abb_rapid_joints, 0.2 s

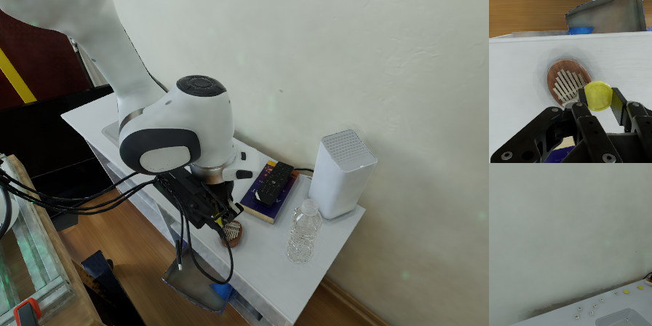R joints -48 34 7 -135 -17 169 -25, 378 -286 69, -1 2 -100, -1 100 2, 31. Camera 191 -573 577, 50 51 -70, 70 -72 -3
MoveAbsJ [-47.8,34.4,7.3,-135.2,-16.9,169.2,-25.5], vmax, fine, tool0;
g_MoveTo 30.7;

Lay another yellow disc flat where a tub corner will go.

MoveAbsJ [-33.7,32.5,3.3,-142.6,-16.9,176.2,-14.3], vmax, fine, tool0;
g_MoveTo 0.0;
